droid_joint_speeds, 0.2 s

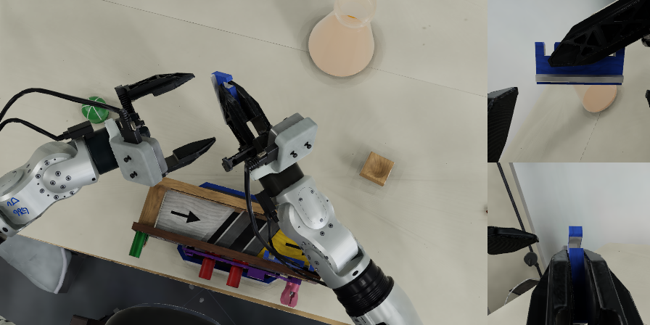R joints -47 -35 38 -13 64 3 -6, 356 29 239, 69 68 24, 72 -64 -27, 8. L joints -41 78 -35 -23 -38 -5 -6, 329 64 223, 60 -79 -11, -63 -39 -68, 81. Camera 102 -44 918, 25 6 -97, 22 -98 0

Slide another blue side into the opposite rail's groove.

[-0.01, -0.03, 0.00, -0.03, 0.04, 0.04, -0.05, 1.00, 0.00, 0.01, 0.00, -0.01, -0.02, 0.02, -0.01, 0.02]
